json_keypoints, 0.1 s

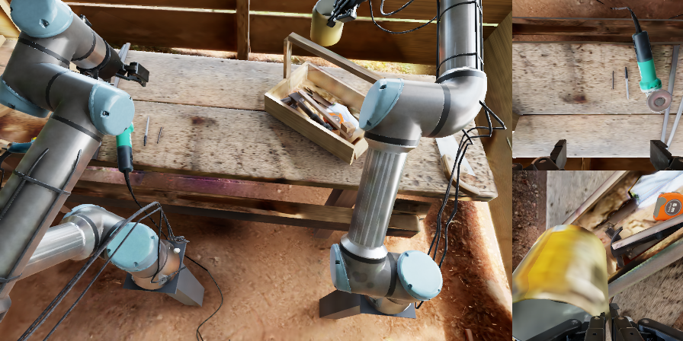R 766 -133 368, 0 49 -87, -97 -20 -11, 8. L 372 421 412, 46 1 -89, -1 100 1, 87. Camera -180 44 963, 50 3 -86, 9 -100 2
{"right": {"points": [765.8, -191.5, 472.4, 779.0, -129.9, 369.4, 752.1, -135.4, 366.4]}, "left": {"points": [316.7, 419.6, 518.1, 372.0, 475.1, 412.5, 372.6, 367.6, 411.1]}}

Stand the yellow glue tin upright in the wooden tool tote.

{"right": {"points": [771.2, -263.9, 372.6, 754.3, -203.0, 270.1, 736.1, -211.3, 270.2]}, "left": {"points": [317.0, 419.5, 518.3, 372.1, 475.1, 412.6, 372.7, 367.5, 411.1]}}
